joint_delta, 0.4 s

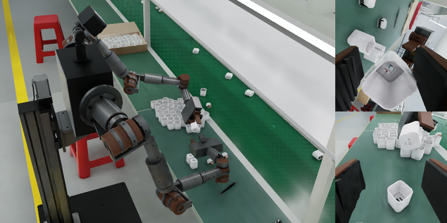R joints -77 81 91 -71 86 78 -93, 465 -83 113, 3 96 -28, 100 -3 2, 50. L joints -123 -92 101 -50 -81 74 -16, 524 53 102, -12 -95 -29, 29 -31 90, 41. Camera -241 -1458 1342, 30 77 -56, 93 -37 0

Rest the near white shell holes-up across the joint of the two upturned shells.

R521539526607574521398499 L584484476377494446322488
